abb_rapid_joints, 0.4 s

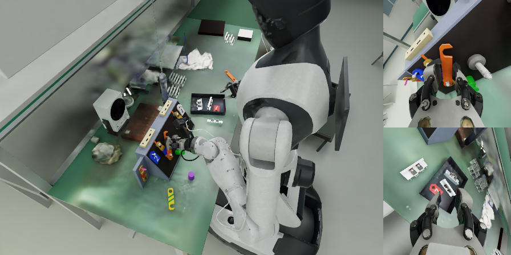R joints -37 14 -21 -131 -76 22 -3, 260 -289 128, 71 41 -57, 70 -46 55, 35. L joints 99 -61 -52 -124 113 22 -45, 381 154 158, 91 -4 -41, -27 -81 -52, 25. Camera 48 628 995, 26 -56 -79, -91 -41 0
T_ROB_R: MoveAbsJ [-36.9,13.6,-20.8,-131.1,-76.0,22.2,-3.1], vmax, fine, tool0;
T_ROB_R: g_MoveTo 35.0;
T_ROB_L: MoveAbsJ [98.5,-60.8,-52.5,-124.4,112.7,22.0,-44.8], vmax, fine, tool0;
T_ROB_L: g_MoveTo 24.6;

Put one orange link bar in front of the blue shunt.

T_ROB_R: g_MoveTo 35.5;
T_ROB_L: MoveAbsJ [94.9,-58.6,-47.5,-123.5,121.3,13.5,-50.3], vmax, fine, tool0;
T_ROB_L: g_MoveTo 0.0;
